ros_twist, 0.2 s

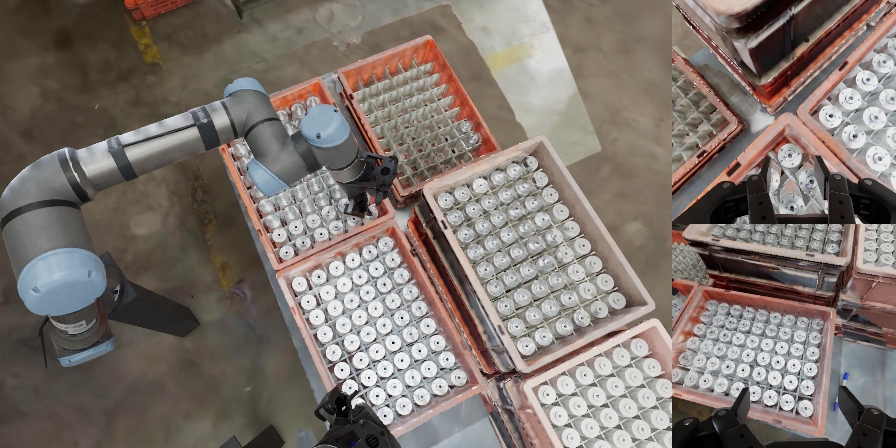R 375 -362 420, 52 2 -85, 0 -100 -2, 88. L 662 -35 266, 18 -29 -94, -85 -53 0, 47. Camera 370 -273 1265, 19 24 -95, 78 -63 0

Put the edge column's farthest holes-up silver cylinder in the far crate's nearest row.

right_twist: {linear: {x: 0.000, y: 0.000, z: 0.000}, angular: {x: 0.00, y: 0.00, z: 0.00}}
right_gripper: {position: 0.088}
left_twist: {linear: {x: -0.001, y: 0.002, z: -0.012}, angular: {x: 0.00, y: 0.00, z: -0.05}}
left_gripper: {position: 0.046}
